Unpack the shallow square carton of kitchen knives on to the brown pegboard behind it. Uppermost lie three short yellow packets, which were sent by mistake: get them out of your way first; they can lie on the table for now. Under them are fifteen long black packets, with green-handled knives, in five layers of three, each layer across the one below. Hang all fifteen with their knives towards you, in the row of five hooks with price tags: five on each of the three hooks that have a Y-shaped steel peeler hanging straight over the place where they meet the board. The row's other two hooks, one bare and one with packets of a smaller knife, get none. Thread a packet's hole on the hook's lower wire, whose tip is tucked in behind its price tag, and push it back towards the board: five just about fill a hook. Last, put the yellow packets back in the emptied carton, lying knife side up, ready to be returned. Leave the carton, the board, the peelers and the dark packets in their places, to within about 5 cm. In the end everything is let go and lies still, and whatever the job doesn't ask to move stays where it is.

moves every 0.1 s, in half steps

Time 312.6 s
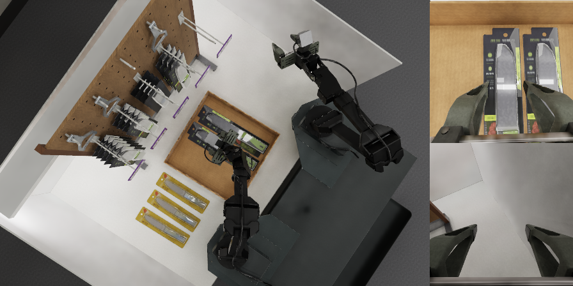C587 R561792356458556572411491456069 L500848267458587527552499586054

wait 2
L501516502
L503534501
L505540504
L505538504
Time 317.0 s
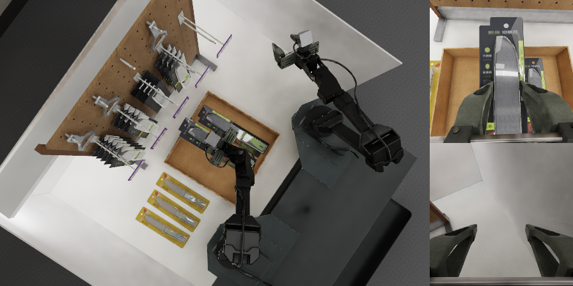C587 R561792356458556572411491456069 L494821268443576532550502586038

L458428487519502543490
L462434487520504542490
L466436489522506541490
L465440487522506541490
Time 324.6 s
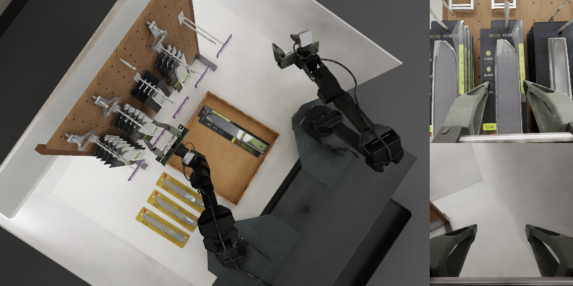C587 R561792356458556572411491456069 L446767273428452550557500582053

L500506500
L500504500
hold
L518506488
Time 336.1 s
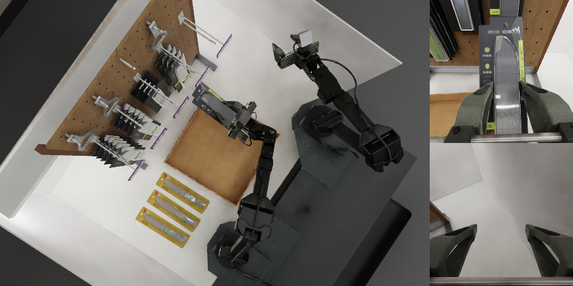C587 R561792356458556572411491456069 L504799297422535552555498584038

L477460508520500542490
L477472508519500543490
L478480510516500542490
L475482509517500544490
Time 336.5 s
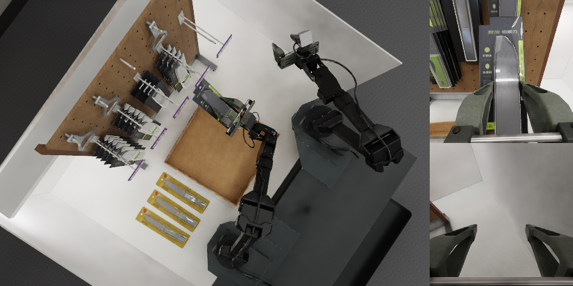C587 R561792356458556572411491456069 L502789300417507556556498583038

L476480511519500543490
L473478510520500542490
L476474514518502538490
L478468517518502534490
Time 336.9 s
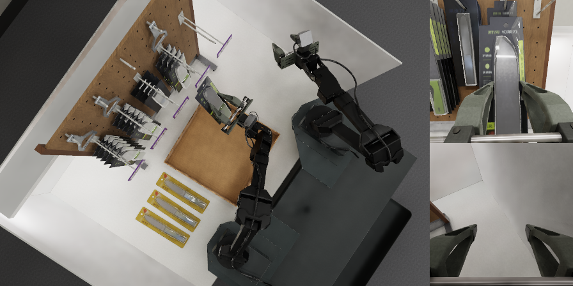C587 R561792356458556572411491456069 L499781302420480557558499582038

L473464520513502527490
L467462522512500521490
L462462523510498519490
L462462523510498519490
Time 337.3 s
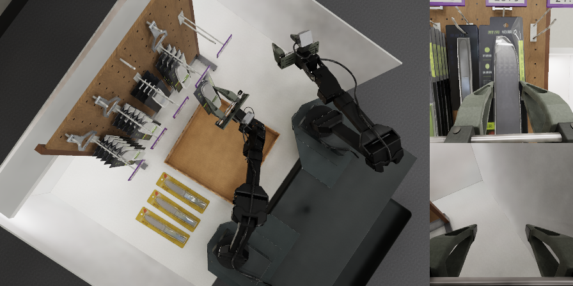C587 R561792356458556572411491456069 L495771306424465555559498581038

L471470517505498516490
L477476513503498512490
L482490509500498507490
L485498510
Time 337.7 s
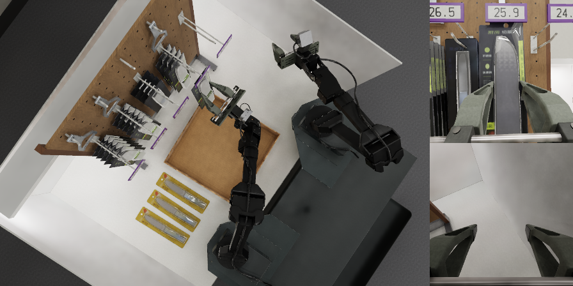C587 R561792356458556572411491456069 L492765307427458553559499581038

L481506510
L479508509
L481514508
L486516504
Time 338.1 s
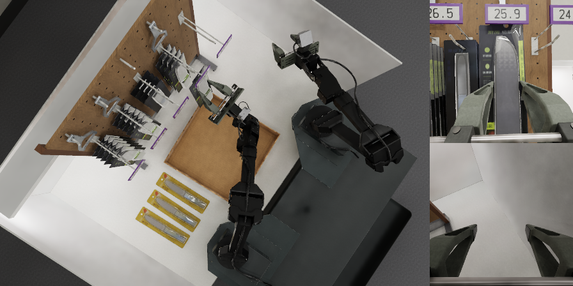C587 R561792356458556572411491456069 L491763308427458553559499581038

L491518504
L491518504
L491518504
L491518504
L492518503
L494512502
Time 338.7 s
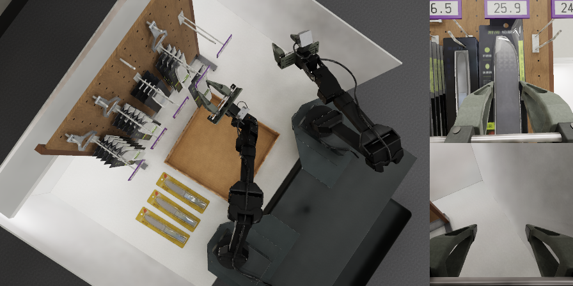C587 R561792356458556572411491456069 L490765309426458553559500581038

L498506501
hold
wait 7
L497500502
L493500504
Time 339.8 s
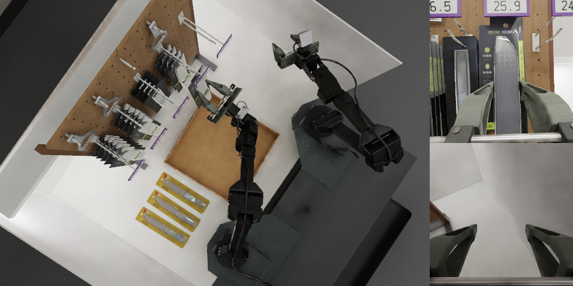C587 R561792356458556572411491456069 L489765309426458553558500581038

L492502506
L488502508
L487504509
L487504509
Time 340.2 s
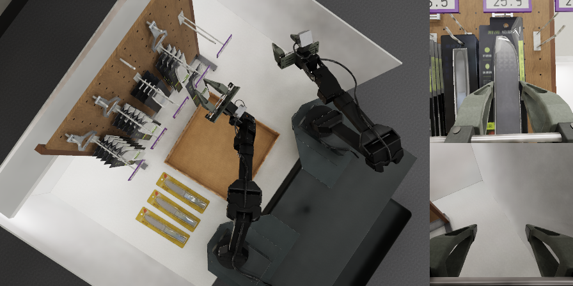C587 R561792356458556572411491456069 L487766310426458553558500581038

L483506511
L483508514
L475510517
L472510519502500503490
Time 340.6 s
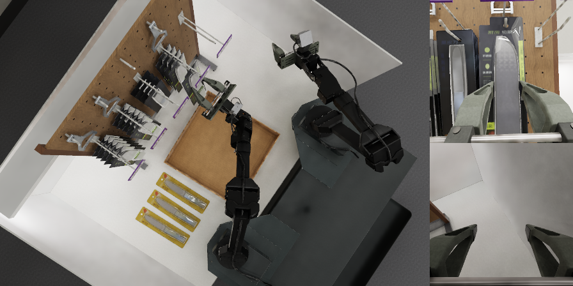C587 R561792356458556572411491456069 L484767313426458553558501581038

L478506514
L482504512505502504490
L486500514505502504490
L484498513
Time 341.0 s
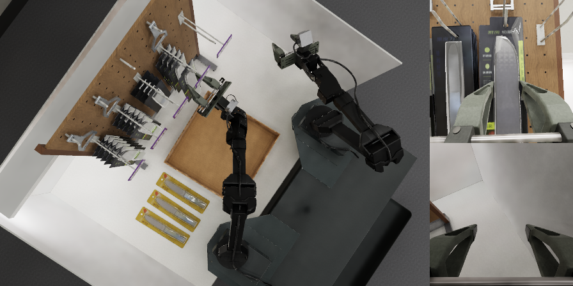C587 R561792356458556572411491456069 L481768315427455552558501582038

L487498509
L487498509504502502490
L489498509
L488500510
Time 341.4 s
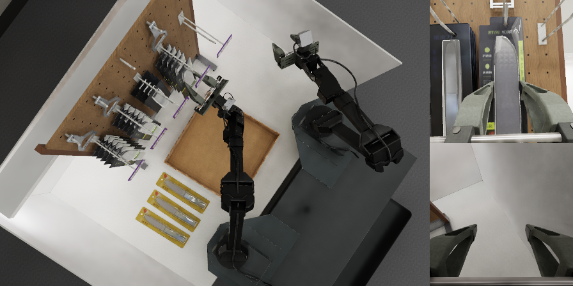C587 R561792356458556572411491456069 L478768317428454552558501581038

L488498508503500501490
L492498506
L498498504
hold
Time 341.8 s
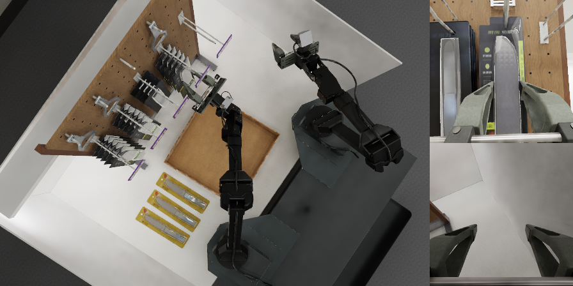C587 R561792356458556572411491456069 L477769318428453551558501582038

hold
hold
L500498500501502502517
L500498500501502502517
L499498498500500500514
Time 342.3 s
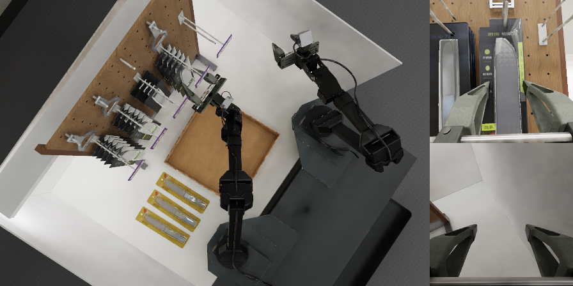C587 R561792356458556572411491456069 L477768318429452552558501581052

hold
hold
hold
hold
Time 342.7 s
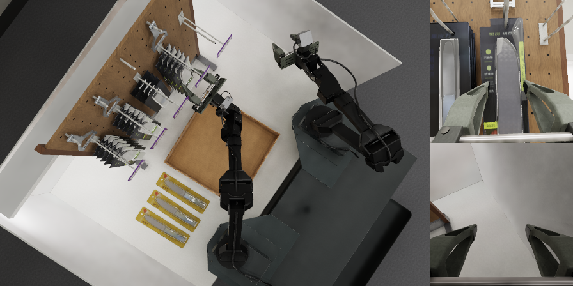C587 R561792356458556572411491456069 L477768318428453552558501581053

L516504487500500500489
L532506476500500500489
L538520463496502493494
L540528455490504485500
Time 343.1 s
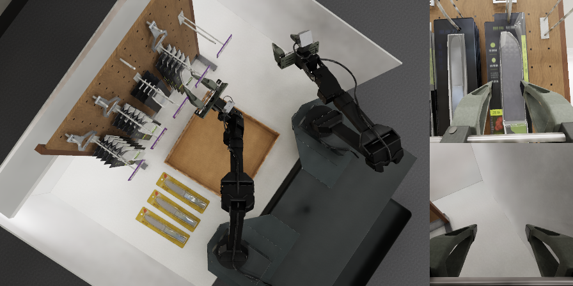C587 R561792356458556572411491456069 L479773313427456552557502582043

L517538450486502478500
L494544447482502473500
L485536455485500477500
L478534452485500477500
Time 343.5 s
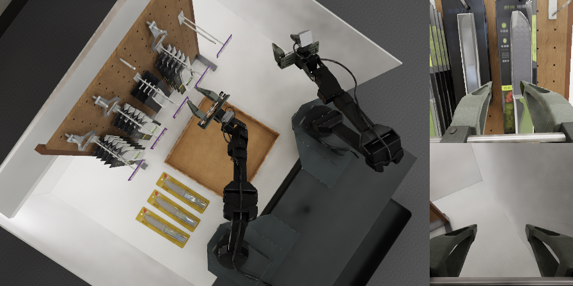C587 R561792356458556572411491456069 L479781305422473557558503581043

L472538447485498477500
L468536444485498477500
L466536441485498477500
L465536437485498477500
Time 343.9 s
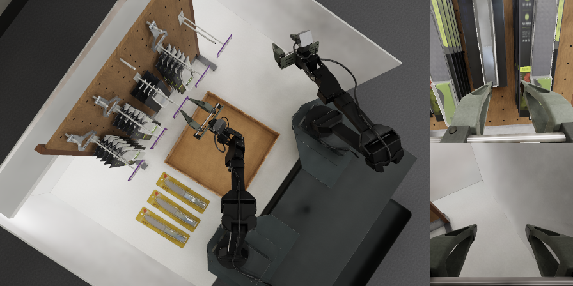C587 R561792356458556572411491456069 L474789296419490558558503582043

L464538435485498477500
L475526454490498485500
L479526454490498485500
L477532443488498482500
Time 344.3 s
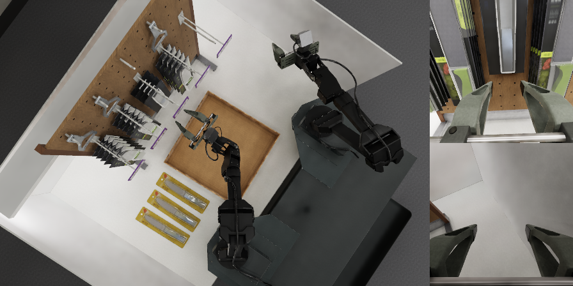C587 R561792356458556572411491456069 L469794287418504557557503582043

L470538433487498477500
L476526449492498484500
L479528449490498485500
L480534441489498483500
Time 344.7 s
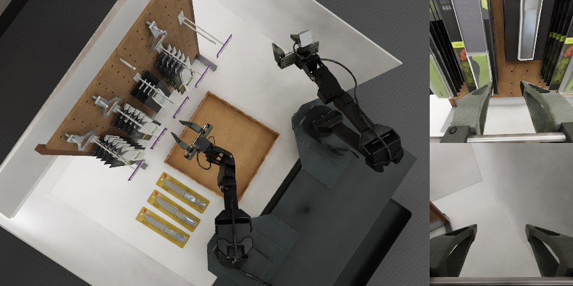C587 R561792356458556572411491456069 L465799277418516555556502583043

L474540428487498480500
L480530448490498485500
L485530448488498486500
L485536438488500482500
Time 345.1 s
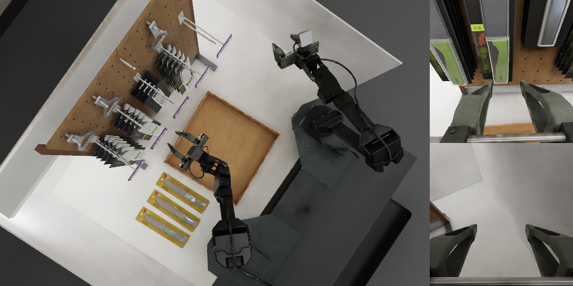C587 R561792356458556572411491456069 L461804267420527553555501583043

L481542428486500478500
L485532448488498486500
L491536446488498486500
L495544438486500483500
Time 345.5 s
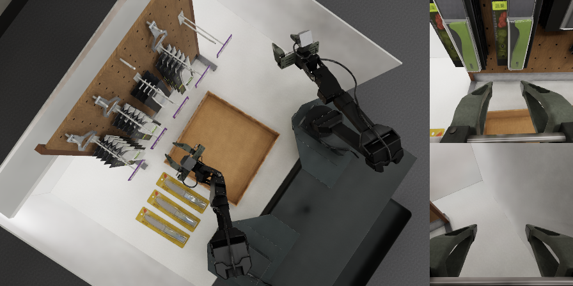C587 R561792356458556572411491456069 L459809257423539550555501584043

L492550426484500479500
L492536448488500486500
L498542446487500484500
L504550440484502479500
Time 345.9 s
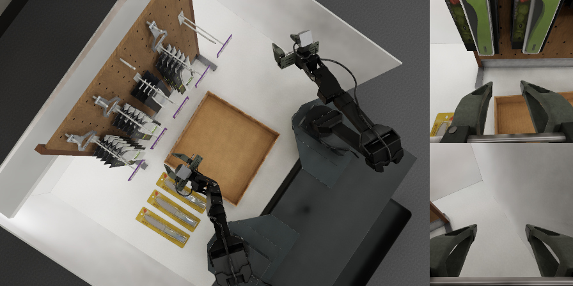C587 R561792356458556572411491456069 L458815247427550547555501584043

L503556428482502476500
L501542447487500484500
L509544448486502483500
L519554442484502479500
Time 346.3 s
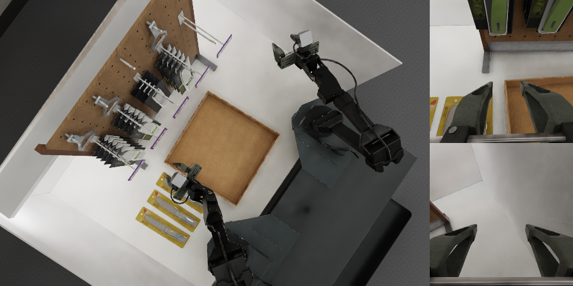C587 R561792356458556572411491456069 L458822238434561543555501584043

L517560431482500473500
L523564430481502472500
L527564429481502472500
L532564433482502473500
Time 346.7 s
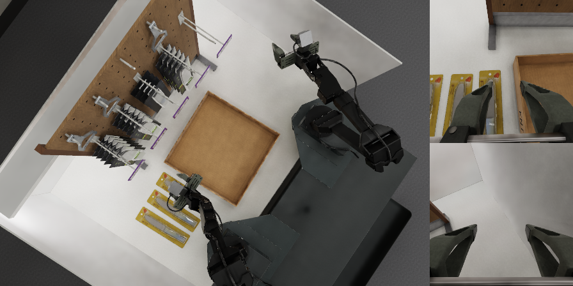C587 R561792356458556572411491456069 L461831227445574537555499583043

L536564435482500473500
L537562437482498473500
L537562440482498473500
L530552451486498478500
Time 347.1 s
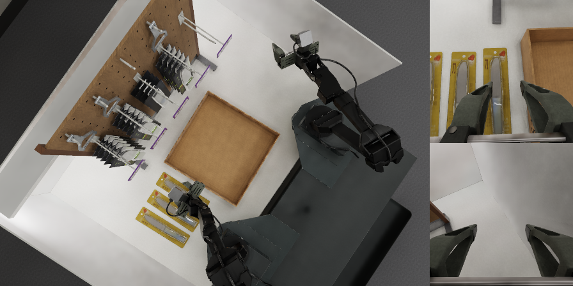C587 R561792356458556572411491456069 L466838218455583532554498584043

L526548459486498483500
L523546463486500486500
L520542465487500487500
L520538468488498489500
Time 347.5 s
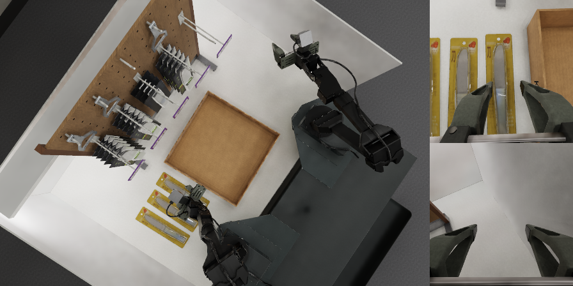C587 R561792356458556572411491456069 L468843214460587528554498584043

L517534472489498491500
L518532473489498491500
L516530473490498492500
L516530473490498492500
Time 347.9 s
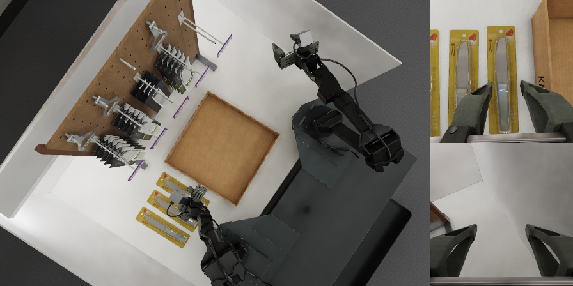C587 R561792356458556572411491456069 L470846212462589525553499585043

L516530473490498492500
L515526476491500494500
L513520480494500494500
L512516482494500494500
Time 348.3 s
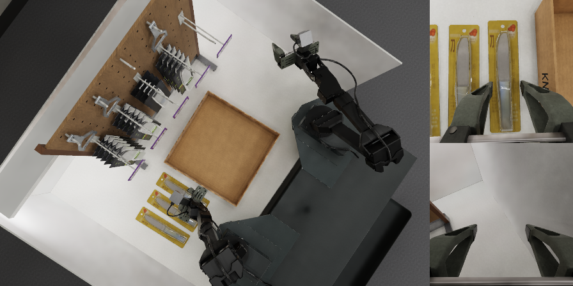C587 R561792356458556572411491456069 L470847211463590524553499585043

L512516482494500494500
L512516482492500496500
L511516483492500496500
L508512487
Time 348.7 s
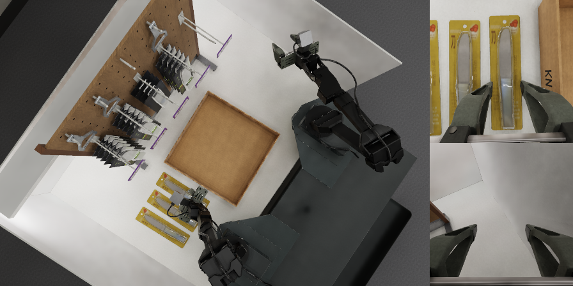C587 R561792356458556572411491456069 L471849210465591522553500585043

L506508494
L505504497
hold
hold
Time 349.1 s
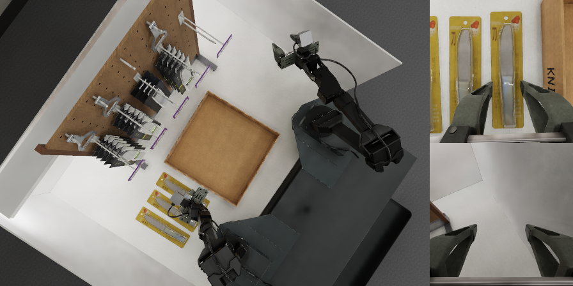C587 R561792356458556572411491456069 L471849209465591521553501585043

hold
hold
L504514502503500501500
L506530501504500499500
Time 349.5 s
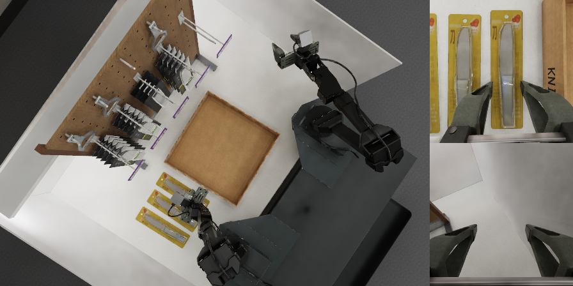C587 R561792356458556572411491456069 L472851209465591521551500586043

L507536500
L506534501503506501500
L504530502
L503524501
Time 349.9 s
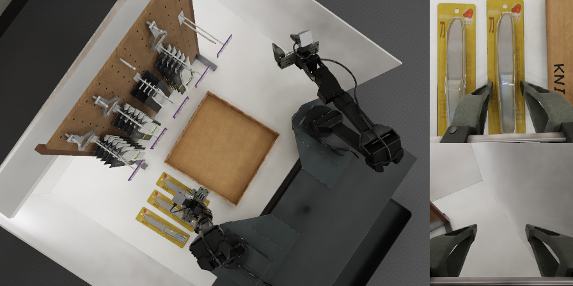C587 R561792356458556572411491456069 L473857209466591523553499585043

L500514500
L500504500
L502504499
L502504496
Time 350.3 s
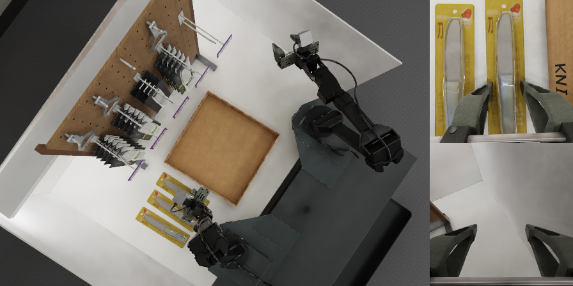C587 R561792356458556572411491456069 L473857209465591524554499584043

L502504496
hold
L502504496
L502504496
L502504496499498498460
L502504496499498498460
L505504497501498497471
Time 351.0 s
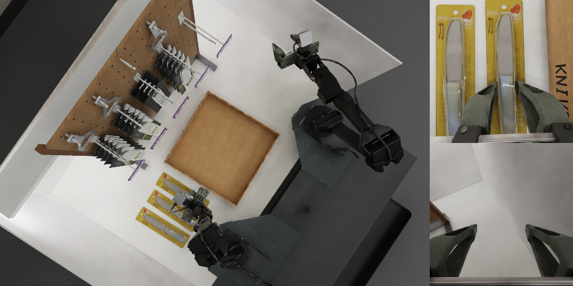C587 R561792356458556572411491456069 L472857209465590524554499584028

L503502498501498497472
L503502498499498498472
L503502498499498498472
L503486498
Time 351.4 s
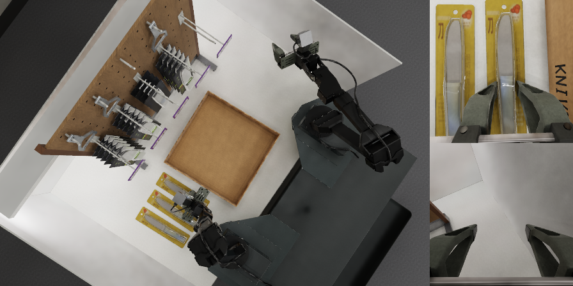C587 R561792356458556572411491456069 L473857209465591524553499585028

L503470498
L500446500
L496428505
L494432502
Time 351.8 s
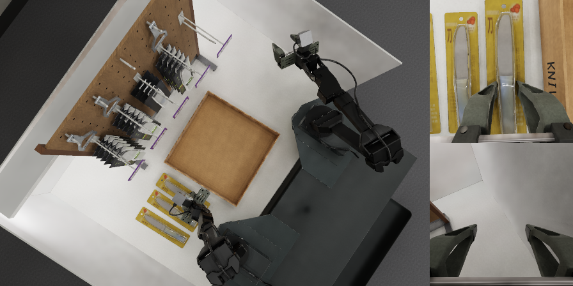C587 R561792356458556572411491456069 L473849208466591522556501583028

L499442506507494500490
L494452502506490501490
L493458500506488501490
L496460505506488498490
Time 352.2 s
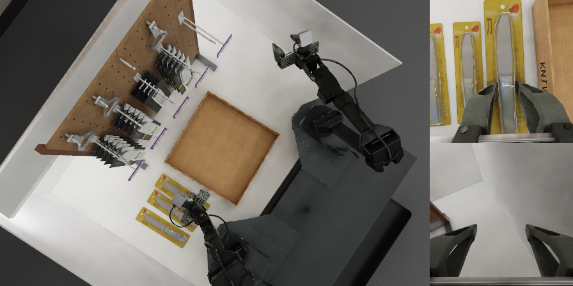C587 R561792356458556572411491456069 L473842208466591522557501582028

L497472507508488497490
L497482509508488497490
L492486510506492501490
L491488511
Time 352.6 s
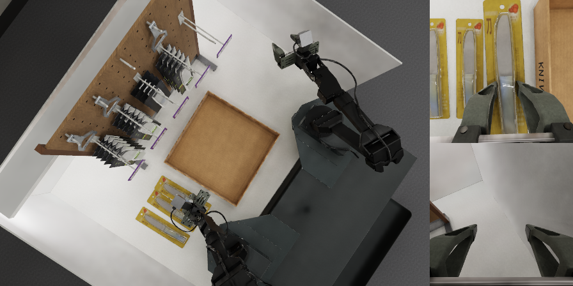C587 R561792356458556572411491456069 L474841207466592522553499585028

L491488511
L490488514
L489488512
L492492510
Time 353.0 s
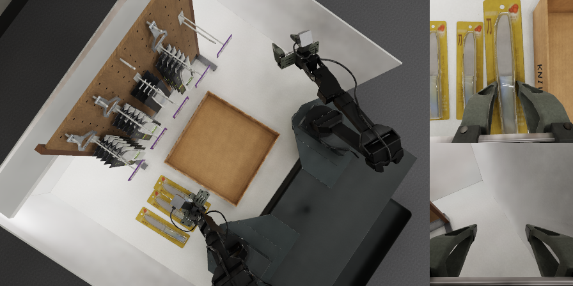C587 R561792356458556572411491456069 L473840208466591523552499585028

L494494506
L497498502
L498498504
hold
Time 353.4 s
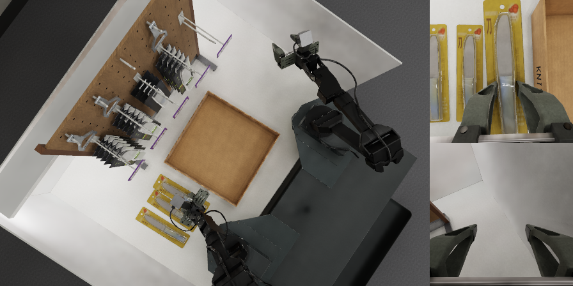C587 R561792356458556572411491456069 L473839209465591523553499585028

hold
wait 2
L507492517502502499490
L513482537
L524478558
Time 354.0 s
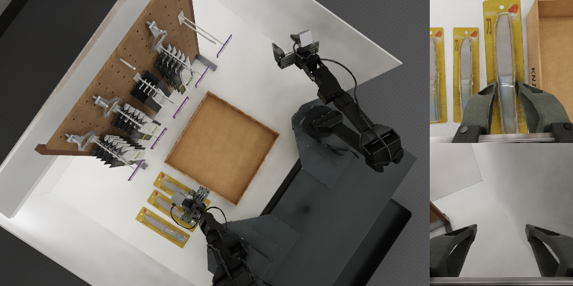C587 R561792356458556572411491456069 L474837213465591524553499584028

L535480568503502498490
L540482572
L526490547
L530496545498500497490
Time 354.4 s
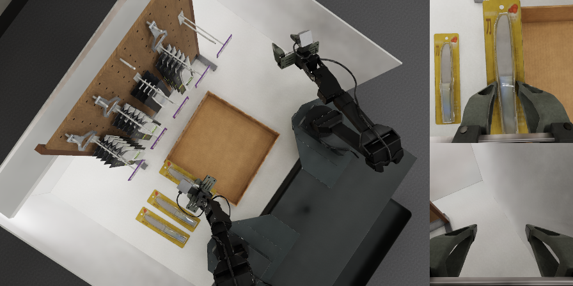C587 R561792356458556572411491456069 L480834224466590526555497583028

L536496551
L549494563496500498490
L539496548
L538498547
